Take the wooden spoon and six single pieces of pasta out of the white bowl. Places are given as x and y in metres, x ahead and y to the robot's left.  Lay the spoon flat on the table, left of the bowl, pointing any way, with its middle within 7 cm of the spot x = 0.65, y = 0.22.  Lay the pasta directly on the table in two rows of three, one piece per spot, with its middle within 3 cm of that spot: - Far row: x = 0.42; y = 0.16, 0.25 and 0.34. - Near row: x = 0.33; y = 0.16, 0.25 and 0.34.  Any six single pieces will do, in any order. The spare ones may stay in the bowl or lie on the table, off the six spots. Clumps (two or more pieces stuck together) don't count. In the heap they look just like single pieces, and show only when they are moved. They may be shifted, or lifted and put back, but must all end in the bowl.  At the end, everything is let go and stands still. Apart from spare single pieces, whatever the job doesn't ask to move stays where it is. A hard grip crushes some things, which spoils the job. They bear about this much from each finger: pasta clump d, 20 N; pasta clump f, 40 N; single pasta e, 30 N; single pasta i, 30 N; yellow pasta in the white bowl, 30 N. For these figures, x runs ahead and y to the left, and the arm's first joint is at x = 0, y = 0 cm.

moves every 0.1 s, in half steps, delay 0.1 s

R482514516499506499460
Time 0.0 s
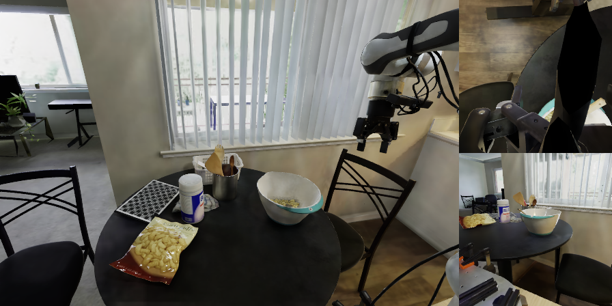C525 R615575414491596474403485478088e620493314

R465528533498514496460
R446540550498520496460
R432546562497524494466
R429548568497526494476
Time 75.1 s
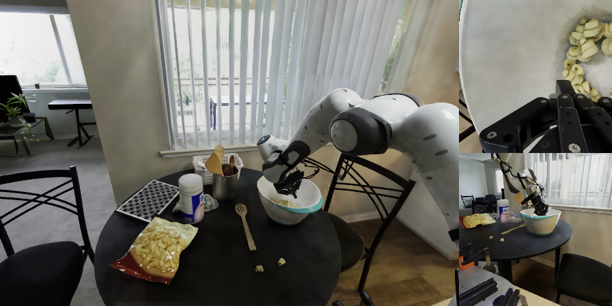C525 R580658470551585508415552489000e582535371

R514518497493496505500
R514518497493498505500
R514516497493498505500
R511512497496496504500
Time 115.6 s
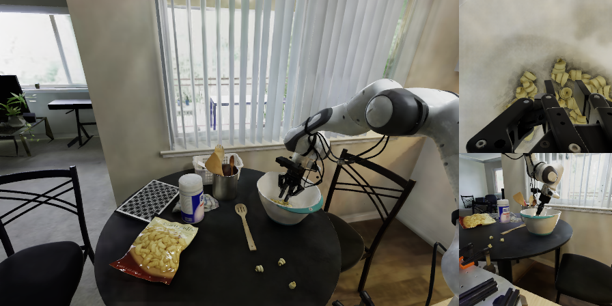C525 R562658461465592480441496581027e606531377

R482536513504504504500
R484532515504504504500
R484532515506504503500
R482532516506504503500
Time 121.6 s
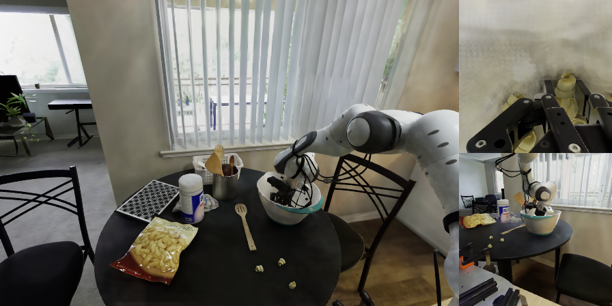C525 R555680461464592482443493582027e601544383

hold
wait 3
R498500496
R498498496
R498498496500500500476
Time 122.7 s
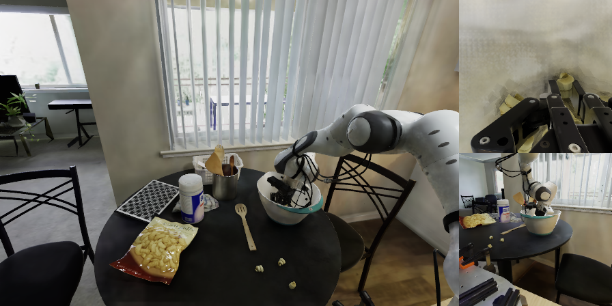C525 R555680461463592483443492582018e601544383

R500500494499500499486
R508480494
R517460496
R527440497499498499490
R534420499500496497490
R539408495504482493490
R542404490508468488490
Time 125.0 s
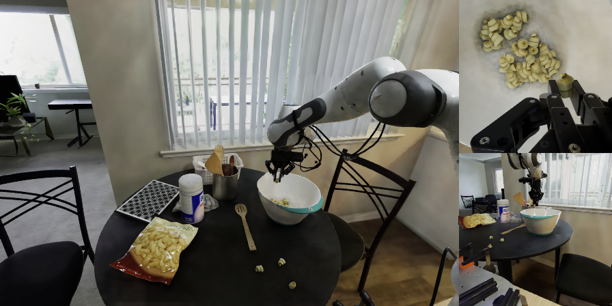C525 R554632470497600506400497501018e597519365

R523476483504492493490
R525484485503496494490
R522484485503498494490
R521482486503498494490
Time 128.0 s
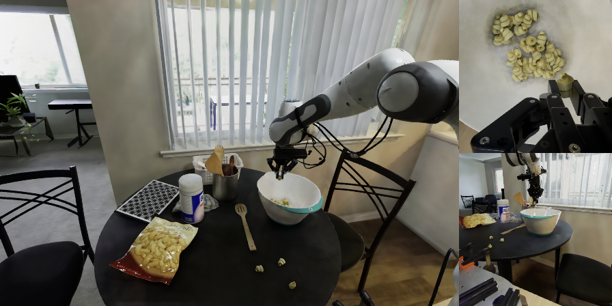C525 R557630468500600508400500499018e598515361

hold
R499502475
R496504451497502500490
R494506424497506500490
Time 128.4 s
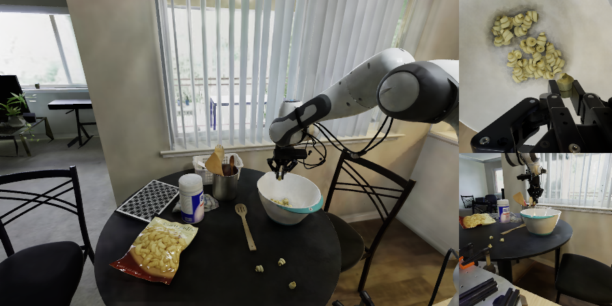C525 R557630465500600507400500500018e598514359

R492506408499506501490
R493504404499506501490
R496502398499508501490
R496502398500508500490
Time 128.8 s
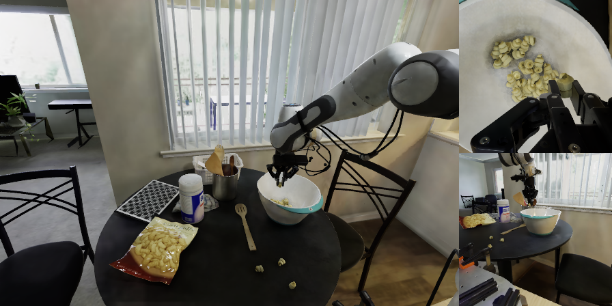C525 R556632453500600506400500503018e598509353

R497502397500508500490
R494504397500508500490
R494504397499508501490
R494506400500508503490
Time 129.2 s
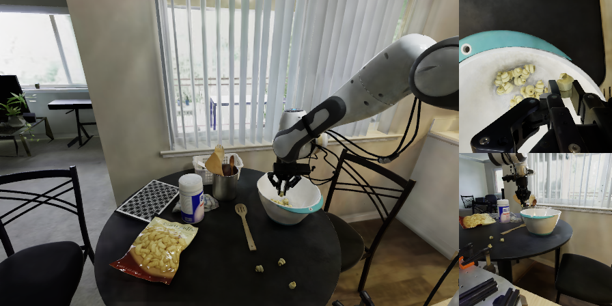C525 R554633437501600505400501507018e599504346

R490514404500506503490
R486522406500508503490
R481528409500508503490
R476536413499508501490
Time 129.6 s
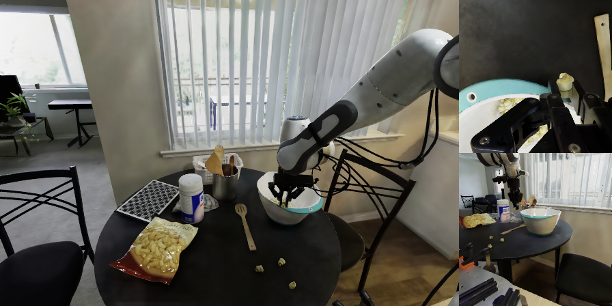C525 R553637423501600504401500511018e600501340

R474542419500508500490
R473546426500506500490
R472550430500506503490
R470552432500508503490
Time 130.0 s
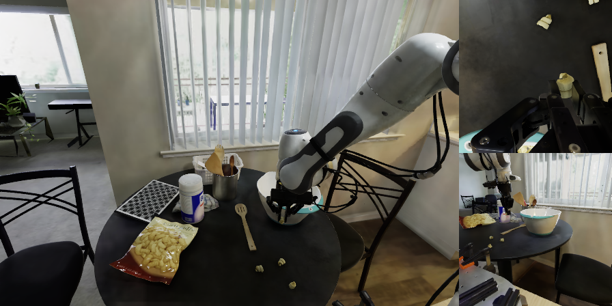C525 R549644410501600503401500515018e599501337

R469554433499508501490
R469558433499508501490
R465560435499508501490
R465562435499508501490
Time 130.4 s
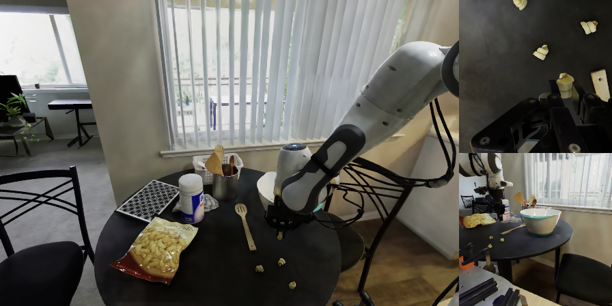C525 R546653397501600503402500520018e595502338

R465564435499508501490
R465564435499508501490
R463564436499508501490
R465566438497508500490
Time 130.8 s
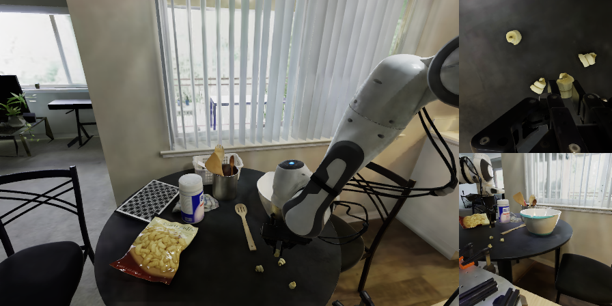C525 R541661385500600502403500523018e590504339

R465566438497508500490
R468564443497508500490
R471562452499508501490
R474558463500506500490
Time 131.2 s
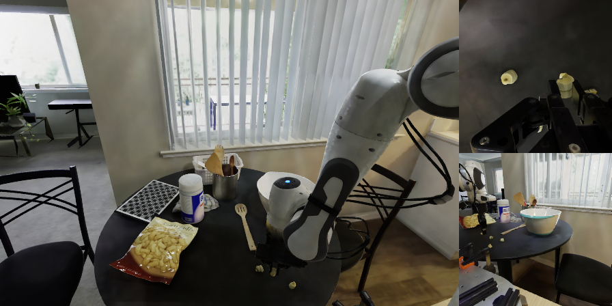C525 R537670374500600501404500527018e583508340

R478552474
R483538489
R486534498500502500490
R487532505
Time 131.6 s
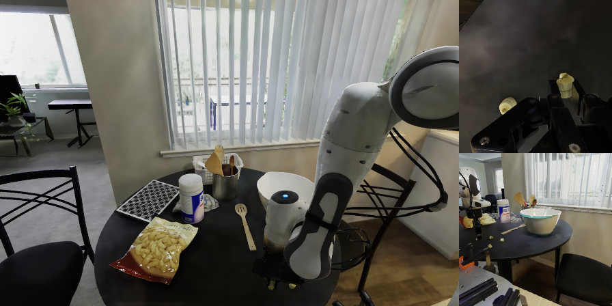C525 R536674370500600501404500528018e579510341

R486532506
R485528508
R483528509
R482530511
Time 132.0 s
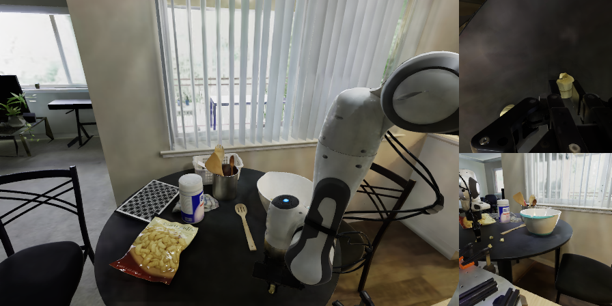C525 R537677369500600500404500528018e577512342

R482532513
R482534513
R482530513
R482524513
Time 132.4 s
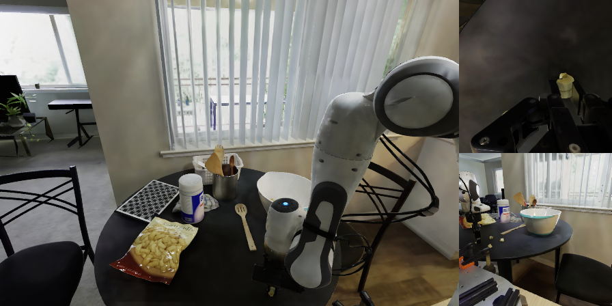C525 R537679369500600500404500528018e575514343

R482520513
R484516515
R484514515
R485512513
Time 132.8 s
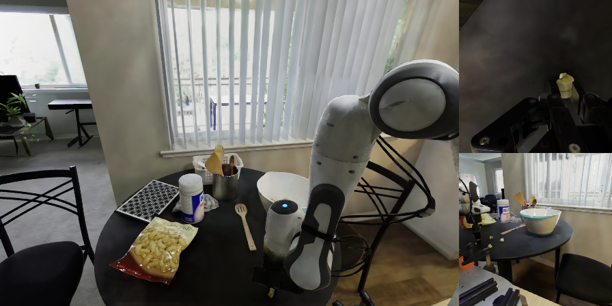C525 R536680369500600501404500528018e574515343

R485512513
R485512513
R485512513
R485512513
R486512512
R490510507
R494508503
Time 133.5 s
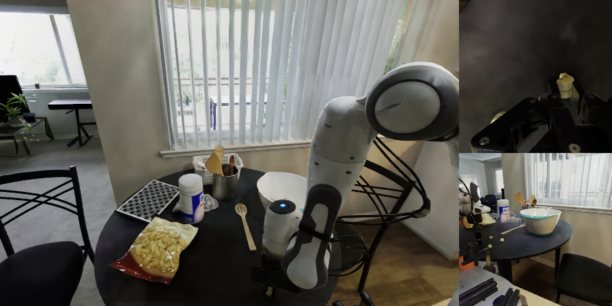C525 R535681371500600501404500528018e573516344

R499504501
hold
hold
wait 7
R501504499500502500514
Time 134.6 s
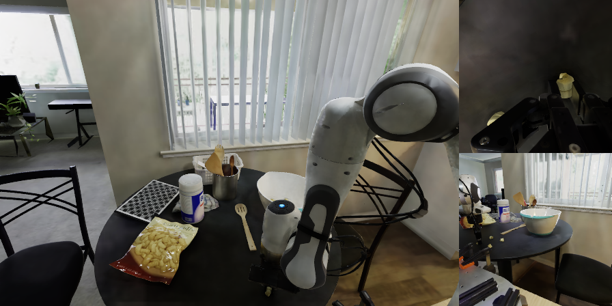C525 R535681371500600501404500529018e573516344

R503504497500502500509
R504478501500500500509
R505450507
R510418531499502501500
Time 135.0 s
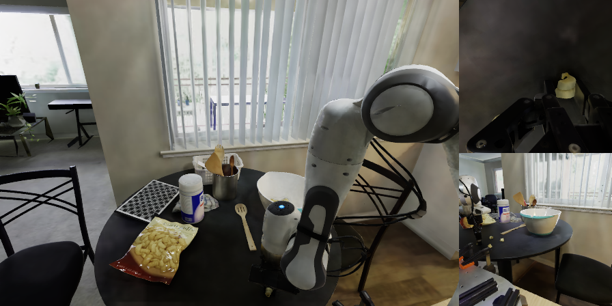C525 R535682371500600501404500529026e574515344

R519394550497504503500
R533380579496508504500
R545376599496508507500
R551378607496508507500
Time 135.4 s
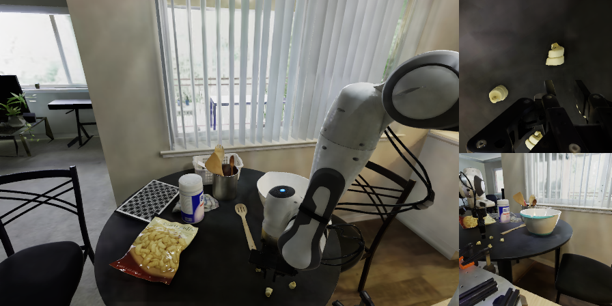C525 R537670382499600500406499534026e583510344

R553384605495506509500
R548388601493506507500
R542390599493506507500
R540392599493506507500
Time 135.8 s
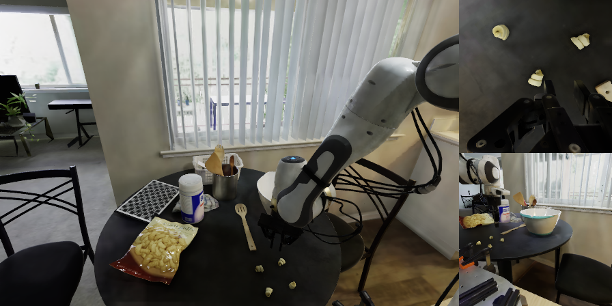C525 R546654403496600498409497541026e595504342

R538392597493506510500
R538396600493506510500
R541398603493506510500
R537418596493506510500
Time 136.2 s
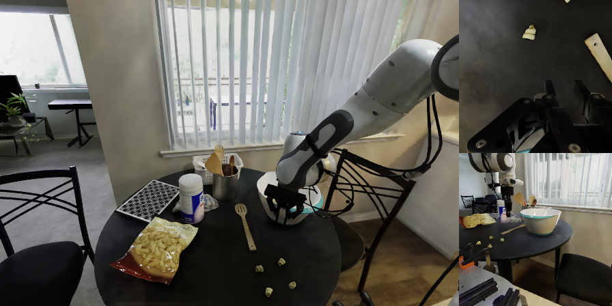C525 R551643418493600497411495546026e600502342

R531438588493504510500
R526454581493502510500
R512472555493500507500
R511486556493500507500
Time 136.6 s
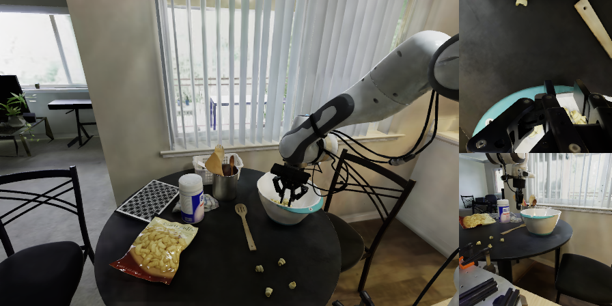C525 R557635431491600496413494550026e602503345

R511492565495500509500
R516492577493502510500
R512490560495500509500
R513490566493500510500
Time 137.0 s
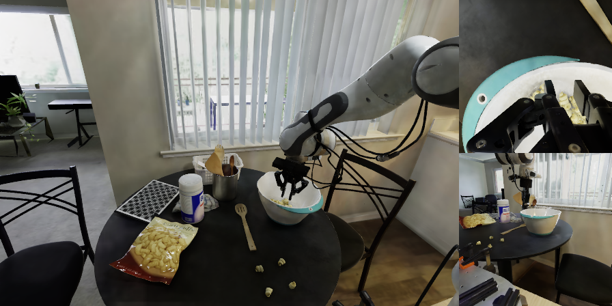C525 R561636443490599495415494553026e602507351

R511488570493502510500
R515488581495502512500
R510488563496500510500
R508500565495500512500
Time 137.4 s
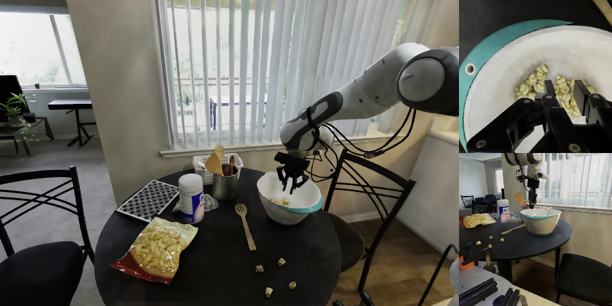C525 R565636453488599495417493555026e602511358

R506510568495502512500
R506516576493502513500
R500540562495500512500
R490560543496498510500
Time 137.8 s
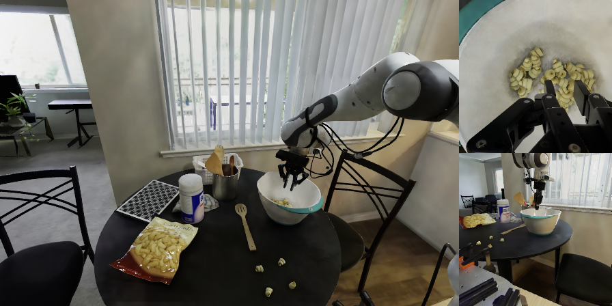C525 R567642462486599493419493558026e602518365

R481576526496496510500
R474578514499496510500
R471568511502496510500
R471552508503496508500
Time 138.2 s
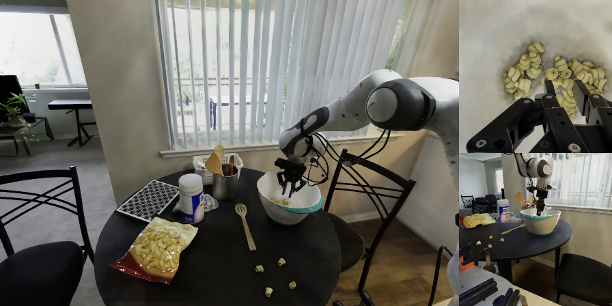C525 R567654463486599491419494558026e601525371

R471536508503496508500
R473520508503496508500
R476512508503496508500
R478506509505498510500
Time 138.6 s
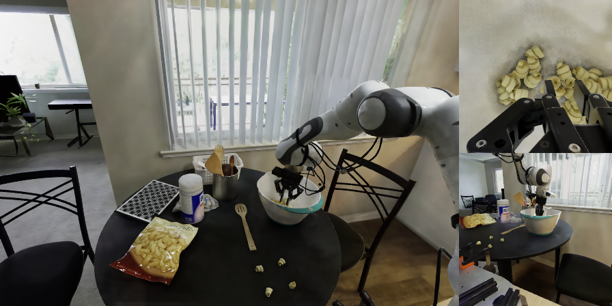C525 R565663463487599491419495558026e599530375

R479504508505498510500
R480502506502498510500
R479502505502496510500
R480502506503496508500
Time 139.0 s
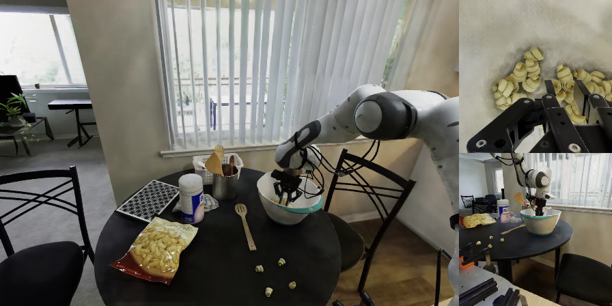C525 R565665463487599490419494558026e599531376

R480500506505496510500
R480494506505498510500
R482488508503498508500
R483484506503498508500
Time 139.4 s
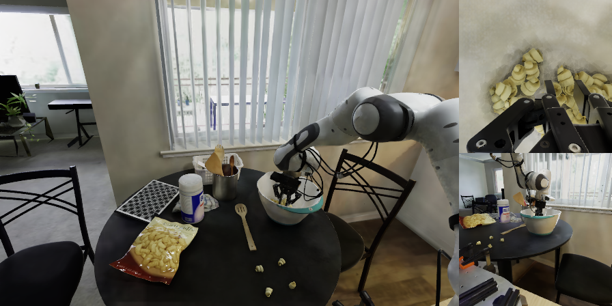C525 R564668463486599491419494558026e598533376

R483482506503498508500
R485482505503498508500
R485482505503498508500
R485482505503498508500
R485482505503498508500
R485482505503498508500
R487484505502496507500
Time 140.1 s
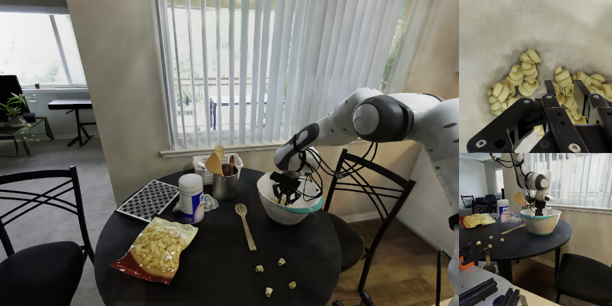C525 R563667463485598492419492558026e598533376

R493486502
R499488499
R500490497
R501490496
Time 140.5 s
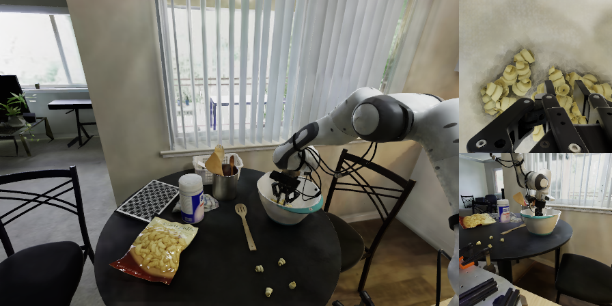C525 R562666464483598492418491557026e598533376

R501490496
R501490496
R501490496
R501490496
R501492496
R503494494
R503496494
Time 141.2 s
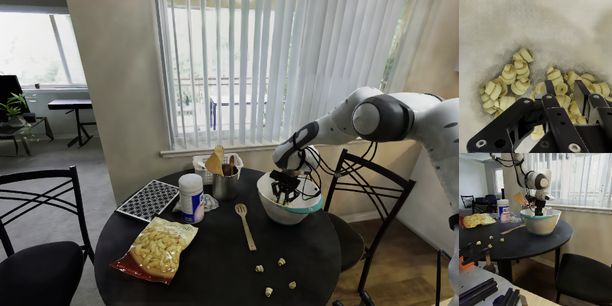C525 R562666465483598492418490556026e598532376

R504498493
R502498491
R500512489499494501500
R498526485501488501500
R495538482501484501500
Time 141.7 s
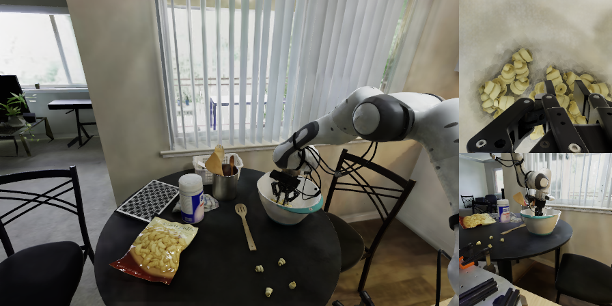C525 R561666464483598492416490553026e598533376

R495550482501482501500
R497554486501488501500
R500554492503494500500
R500550494
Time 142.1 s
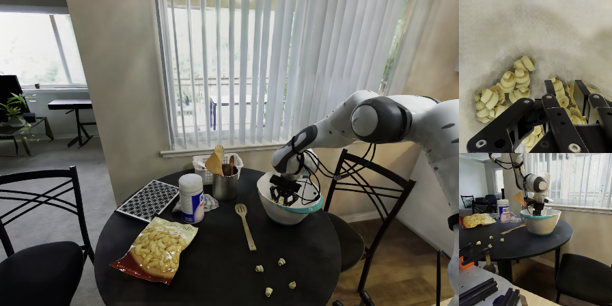C525 R560672462483598491413489548026e598535378

R500546497
R499534499
R499530499
R499528501
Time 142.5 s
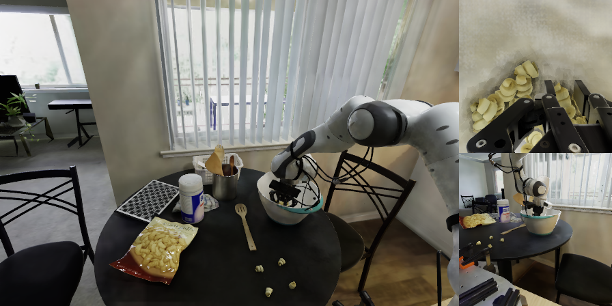C525 R560676461483598491413489548026e597537379

R497530503
R497528503
R499524504
R497518506
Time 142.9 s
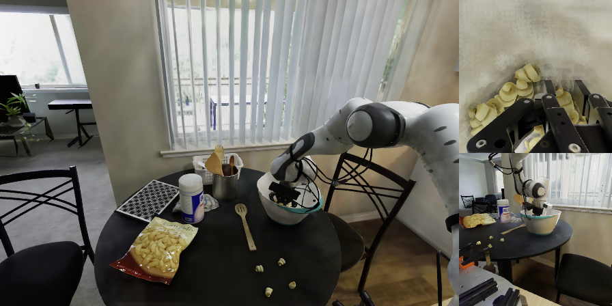C525 R560678460483598491413489548026e597538379

R499514507
R499514507
R500516511
R504518517
R504518517
R503516514
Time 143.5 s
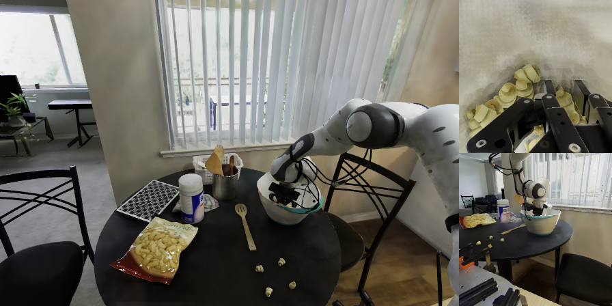C525 R559679461482598492413489548026e597539379

R503516511
R503514508
R503514508
R503514508
R503514508
R503514508
R503514508
R503512506
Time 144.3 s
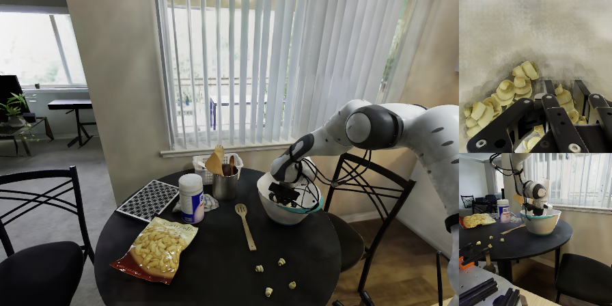C525 R560680462482598492413488548026e597540380

R503510506
R502506504
R503504503
R503504503
R503504503
R503504503
R503504503
R503504503
R503504503
R501504501
R501504501
R501504501
R503504503
R503504503
R503506503500498500477
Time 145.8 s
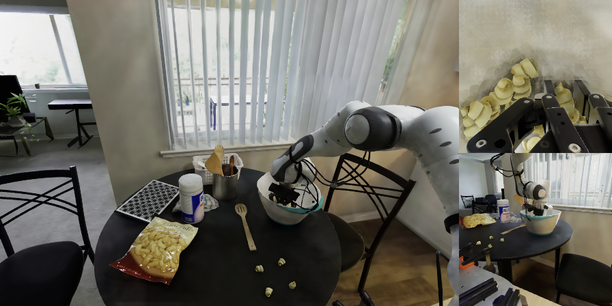C525 R560680462482598492413488548026e597541380

R503506503500498500477
R503506500500500500480
R503500497499500499486
R501500496499500499486
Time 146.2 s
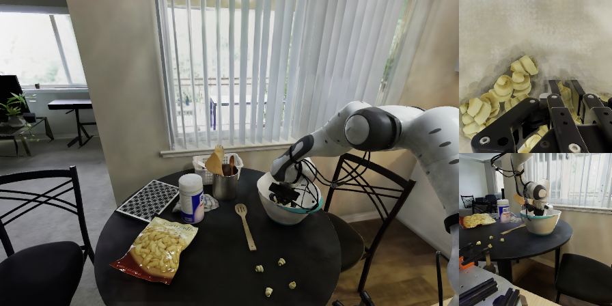C525 R560680463482598492413488548017e597540380

R503500494499500499486
R507480495
R511458494
R515436492499498499490
R518416489
R522392485503486494490
R526376480507474490490
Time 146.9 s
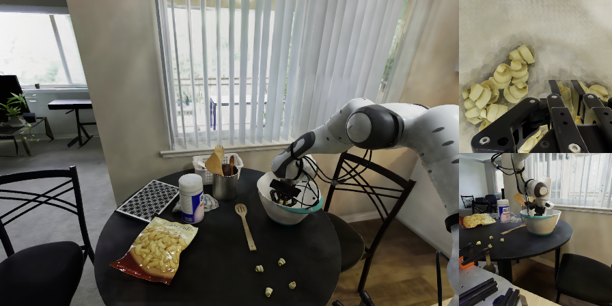C525 R562671467483598495412487545017e598536378

R522362476508466486490
R514356472508464486490
R503358470509460484490
R494364471511458483490
